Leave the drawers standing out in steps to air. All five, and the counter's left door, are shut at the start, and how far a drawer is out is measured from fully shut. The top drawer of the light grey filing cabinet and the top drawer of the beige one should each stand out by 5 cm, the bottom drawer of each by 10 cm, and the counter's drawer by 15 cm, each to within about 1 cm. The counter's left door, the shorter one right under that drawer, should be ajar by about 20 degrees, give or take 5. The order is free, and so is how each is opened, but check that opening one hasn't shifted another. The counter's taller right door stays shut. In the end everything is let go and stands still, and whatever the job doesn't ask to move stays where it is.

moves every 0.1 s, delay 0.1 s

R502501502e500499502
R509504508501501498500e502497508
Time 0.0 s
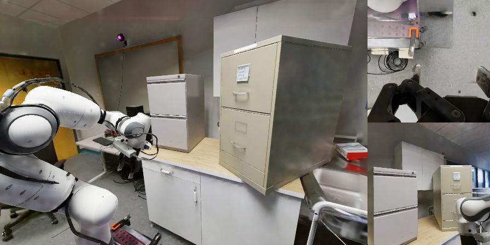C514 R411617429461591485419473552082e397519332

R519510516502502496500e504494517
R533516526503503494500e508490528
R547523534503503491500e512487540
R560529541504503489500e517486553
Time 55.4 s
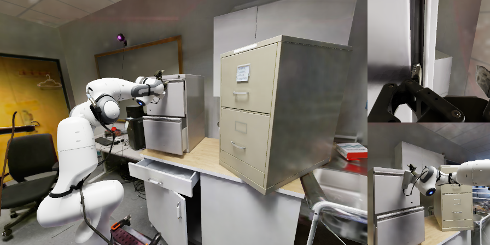C514 R467476554539450577477413455082e408522396

R492489486503498498500
R492489487504499499500
R492489487504499498500
R492489487504499498500
R492489487503499498500
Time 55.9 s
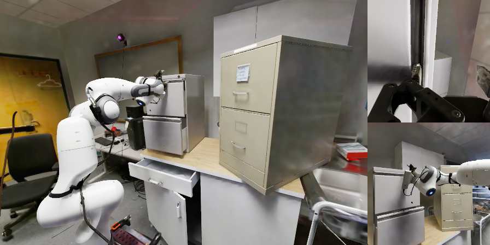C514 R467476553539450577477413455082e408522396

R492489487503498499500
R492489487503498499500
R492489487503498499500
R492489487503498499500
R492489487503498499500
R493489488503499499500
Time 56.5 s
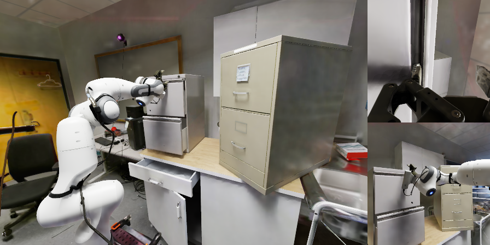C514 R466476553539450577477413455082e408522395

R494489490503499499500
R496489493503499499500
R497489495503500498500
R497489496503500498500
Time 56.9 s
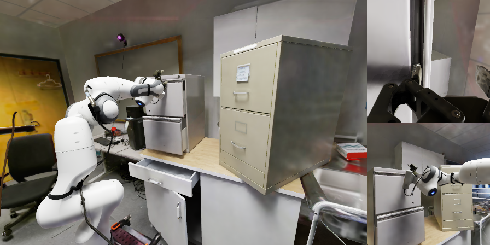C514 R465476551538450578478413455082e409521393

R498489497503500498500
R498489497503500499500
R498489497503500499500
R498489497503500499500
R498489497503500499500
R498489498503500499500
R498489498503500499500
R498489498
R498489498
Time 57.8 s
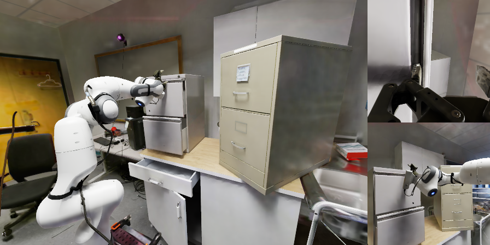C514 R465476551538449577477414455082e409520392

R498496498
R499502499
R499507499
R499512500
R499514500
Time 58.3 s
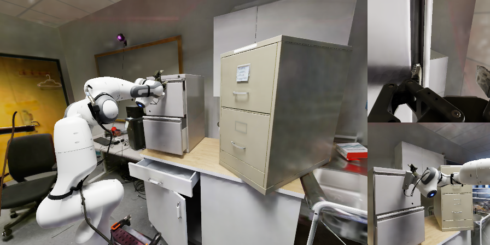C514 R465476550538447576476415452082e409520392

R500515501
R501515501
R502515502
R502515502497499501500
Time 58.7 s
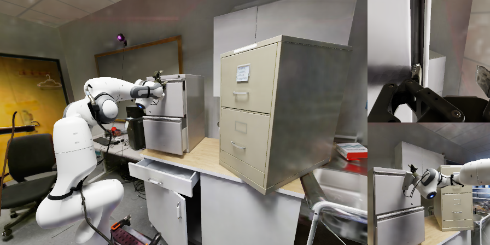C514 R464476550538445575475417451081e408520391

R503514503497499501500
R503514503497499501500
R503514503497500501500
R503514503497500501500
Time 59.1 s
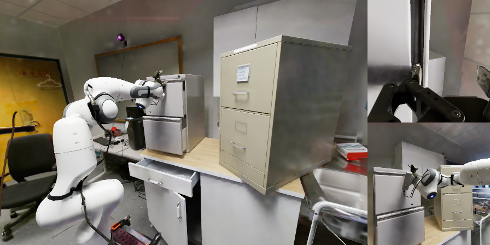C514 R464476550537445575476417451081e409520391

R503514503497500501500
R503514503497500501500
R503513503497500501500
R503513503497500501500
R504513503497500501500
R504513503497500501500
R504513503497500501500
R504513503497500501500
R504513503497500501500
R505513503497500501500
R505511503
R505510503
R505510503
R505510503
R505510503
R505510503
R505510503
R505510503
R505510503
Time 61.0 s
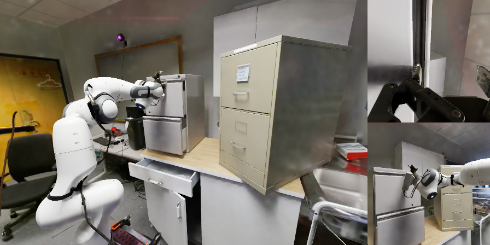C514 R464477550537445575476416451081e409520390

R505510503
R505510503
R505510503
R503512500
R502513497
R497519488
R492524480
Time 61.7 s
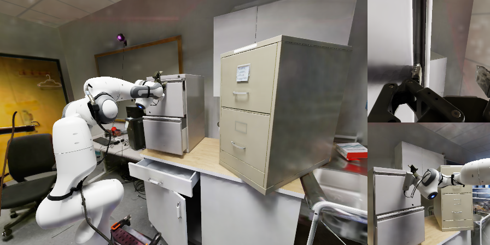C514 R464477549537446576476416451081e409519389

R486532467
R482536456
R496531439499505502500
R511521425500509503500
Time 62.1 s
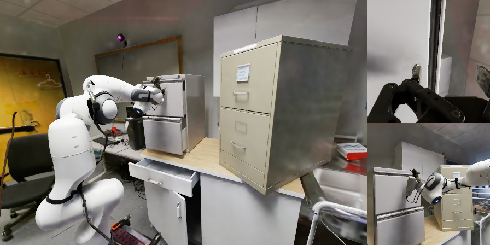C514 R462488543537450578478414455081e413516379

R533512418499513505493
R550507416498516506493
R560505418498518507491e522503433
R565504422498519507500e512505442
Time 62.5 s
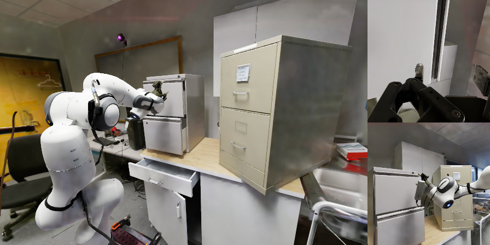C514 R471497525546455577478410461074e422515361

R566504425497519507493
R566506429496519507500
R566507431495519507493
R566507432495519507500e494506466
